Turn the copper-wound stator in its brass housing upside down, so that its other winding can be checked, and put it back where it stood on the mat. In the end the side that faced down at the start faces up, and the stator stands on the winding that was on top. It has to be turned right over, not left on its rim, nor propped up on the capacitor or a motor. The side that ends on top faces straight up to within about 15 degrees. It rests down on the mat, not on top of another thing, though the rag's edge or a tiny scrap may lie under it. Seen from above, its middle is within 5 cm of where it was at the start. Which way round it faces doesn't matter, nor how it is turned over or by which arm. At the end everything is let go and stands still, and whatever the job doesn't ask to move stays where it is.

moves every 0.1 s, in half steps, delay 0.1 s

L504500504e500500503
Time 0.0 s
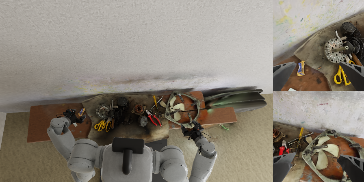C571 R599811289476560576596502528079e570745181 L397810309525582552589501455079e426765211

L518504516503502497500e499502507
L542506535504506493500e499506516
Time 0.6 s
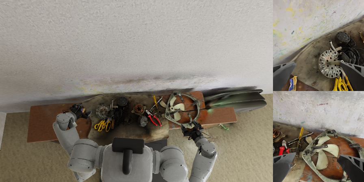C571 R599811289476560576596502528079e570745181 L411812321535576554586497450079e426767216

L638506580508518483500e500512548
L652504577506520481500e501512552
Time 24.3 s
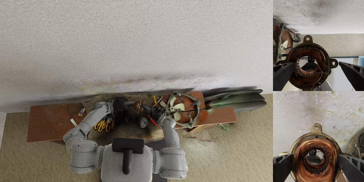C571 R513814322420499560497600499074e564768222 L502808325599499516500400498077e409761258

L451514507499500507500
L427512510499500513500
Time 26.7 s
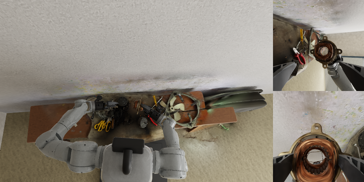C571 R512815322419501559499600498074e565768221 L467806323592536516537407496078e383738251

R497504503497490476490
R496508502495488469490
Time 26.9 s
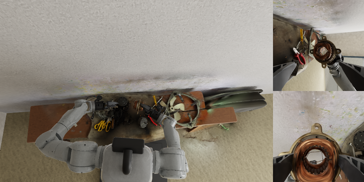C571 R512816323418508557507600496074e566767221 L467806323592536516537407496078e383738251

R497512503494486462490e533488500
R496512504496486459490e536486508
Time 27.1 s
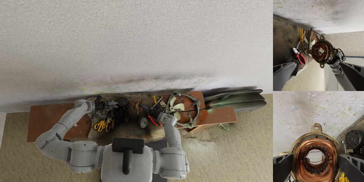C571 R512818323418520553520598494074e568767221 L467806323592536516537407496078e383738251

R493512507499484459490
R491510510499486462490
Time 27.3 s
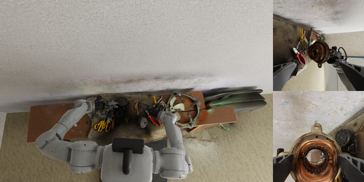C571 R512821322419535548536593493074e571766221 L467806323592536516537407496078e383738251

R492512515501486460490
R491516516501486460490e519494533
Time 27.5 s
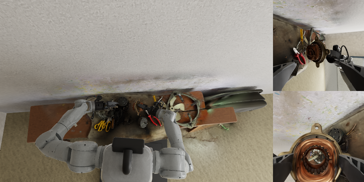C571 R511823323423547543550586494074e572765223 L467806323592536516537407496078e383738251

R488516519502486462490e521494540
R491520519505484459490
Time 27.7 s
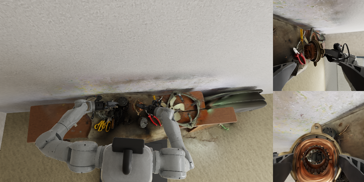C571 R511826324429558539562578496074e573765226 L467806323592536516537407496078e383738251

R491522519505486459490
R488524519506488460490
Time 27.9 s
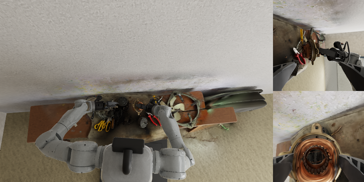C571 R511829325437569536574567501074e573765230 L467806323592536516537407496078e383738251

R487526521506488460490e498498547
R488532519506486460490e500496551
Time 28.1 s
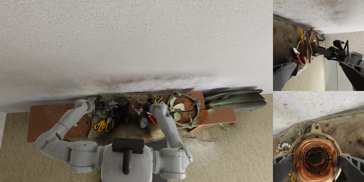C571 R510833326447577534583555505074e572766233 L467806323592536516537407496078e383738251

R495536517508486459490
R498544514508488459490
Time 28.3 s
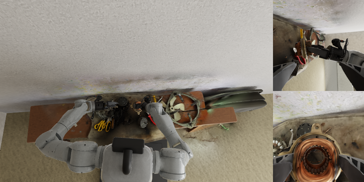C571 R509837328457584533590542511074e571765238 L467806323592536516537407496078e383738251

R492546512509488460490
R496548510508490461490e477500541
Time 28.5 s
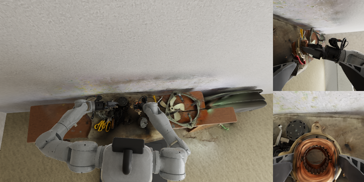C571 R509842329468589534595528516074e568766242 L467806323592536516537407496078e383738251

R496546507507490466490e478498539
R499546510508490470490
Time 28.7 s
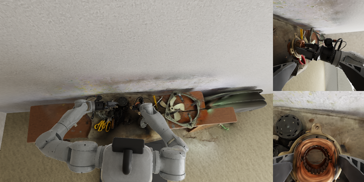C571 R508847329479591535597515520074e566766245 L467806323592536516537407496078e383738251

R501546511509494475490
R502542507505498486490
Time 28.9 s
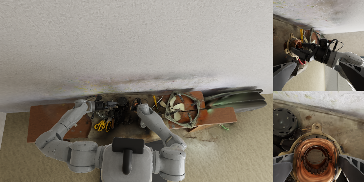C571 R508852329486592536597505524074e563767248 L467806323592536516537407496078e383738251

R505538507504500493490
R506530508
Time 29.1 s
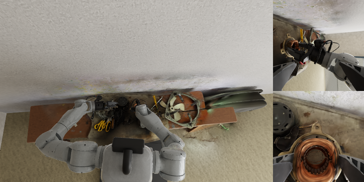C571 R508857329489592537597502524074e561767249 L467806323592536516537407496078e383738251

R506524508
R503514508
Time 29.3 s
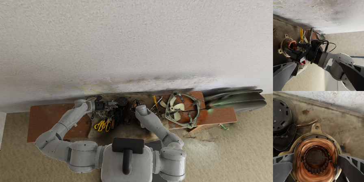C571 R508860329489592537597501524074e560767250 L467806323592536516537407496078e383738251

R505508510
R505506510
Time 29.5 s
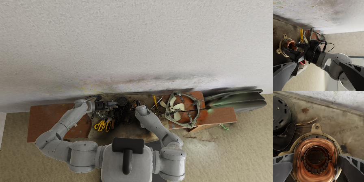C571 R508862329489592537597501524074e559767250 L467806323592536516537407496078e383738251

R506504508
R505500507
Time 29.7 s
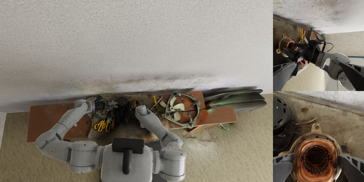C571 R508863329489592537597501524074e559767251 L467806323592536516537407496078e383738251

R503496508
R503496508
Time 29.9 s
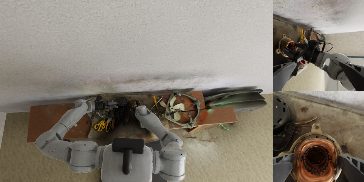C571 R508863329489592537597501524074e559767251 L467806323592536516537407496078e383738251

R503496508
R505498507
R503498505
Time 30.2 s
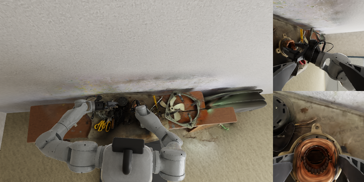C571 R508863329490592538597501524074e558767251 L467806323592536516537407496078e383738251

R503500503
hold
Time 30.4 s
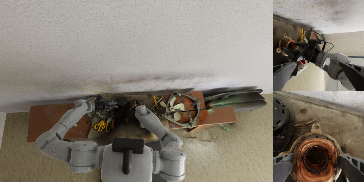C571 R508862330490592538597500524074e558767251 L467806323592536516537407496078e383738251

hold
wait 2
R500500500500500500514
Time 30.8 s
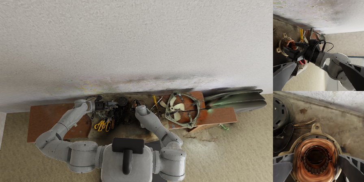C571 R508862330490592538597500524074e558767251 L467806323592536516537407496078e383738251

R500500500500500500505
hold
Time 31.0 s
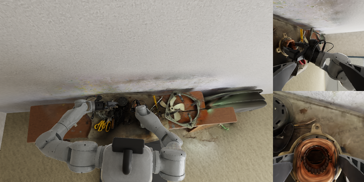C571 R508862330490592539597500524076e558767251 L467806323592536516537407496078e383738251

R504506493
R504506490
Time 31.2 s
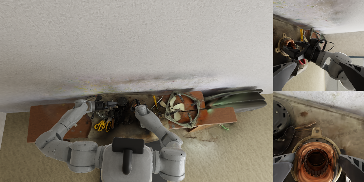C571 R508861331490591539597500524078e558767251 L467806323592536516537407496078e383738251

R504506493
R503496494
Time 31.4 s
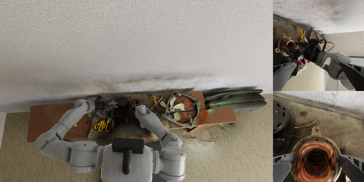C571 R508862331490592539597500524078e558767251 L467806323592536516537407496078e383738251

R501486496
R500466497
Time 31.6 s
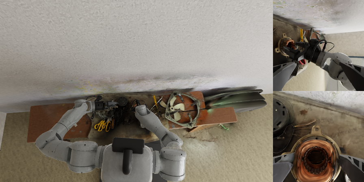C571 R508861330491592538597500524078e559767251 L467806323592536516537407496078e383738251

R500454500
R507430493
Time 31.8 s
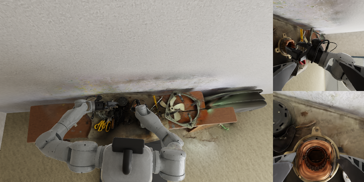C571 R508857330491592538597500524078e560767250 L467806323592536516537407496078e383738251

R516412482
R516428479
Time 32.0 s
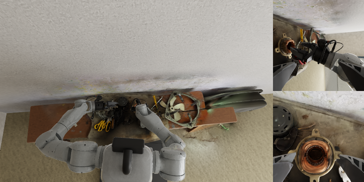C571 R510849329491592538597499524078e563767247 L467806323592536516537407496078e383738251

R513452482
R508478488e523492499
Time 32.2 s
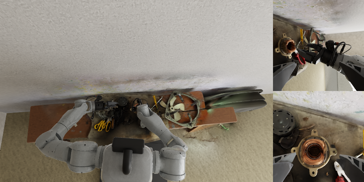C571 R511843327491592538597500524078e566766244 L467806323592536516537407496078e383738251

R503492497e516492509
R500498503
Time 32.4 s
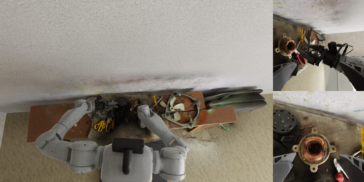C571 R512841326490592538597500524078e568766243 L467806323592536516537407496078e383738251

R497498503
hold
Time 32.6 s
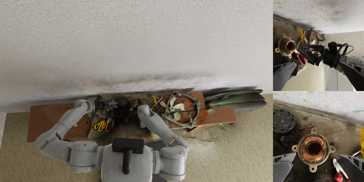C571 R512841326490592538597500524078e568766244 L467806323592536516537407496078e383738251

hold
hold
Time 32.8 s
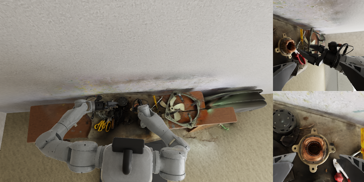C571 R512841326490592538597500524078e568766244 L467806323592536516537407496078e383738251

hold
hold
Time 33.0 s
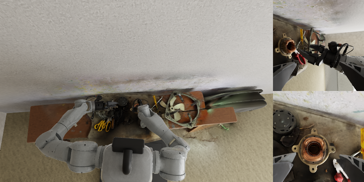C571 R512841326490592538597500524078e568766244 L467806323592536516537407496078e383738251

hold
hold
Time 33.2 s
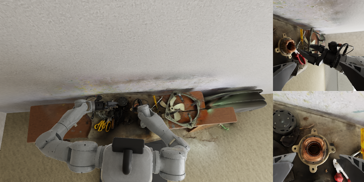C571 R512841326490592538597500524078e568766244 L467806323592536516537407496078e383738251

hold
hold
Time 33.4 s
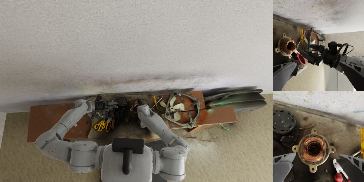C571 R512841326490592538597500524078e568766244 L467806323592536516537407496078e383738251

hold
hold
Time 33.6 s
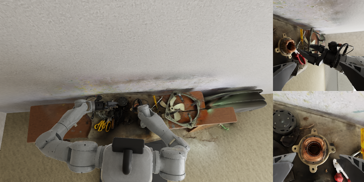C571 R512841326490592538597500524078e568766244 L467806323592536516537407496078e383738251

hold
hold
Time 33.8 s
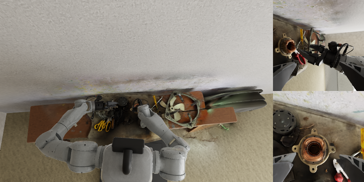C571 R512841326490592538597500524078e568766244 L467806323592536516537407496078e383738251

done
